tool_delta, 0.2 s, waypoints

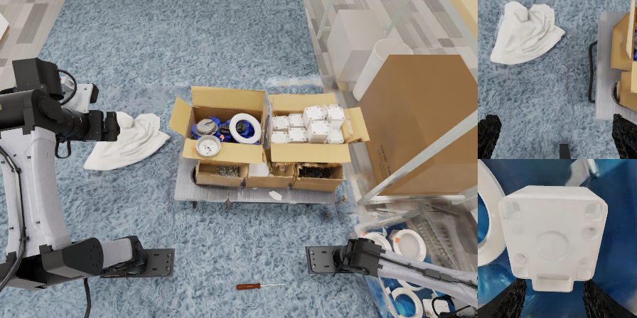R 715 1016 -82, -2 100 -1, 100 2 -4, 49. L -339 540 362, -2 88 47, 100 0 4, 94. Camera 845, 2 88 47, 100 -2 0

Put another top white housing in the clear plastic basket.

R502501456499501500501 L500500500
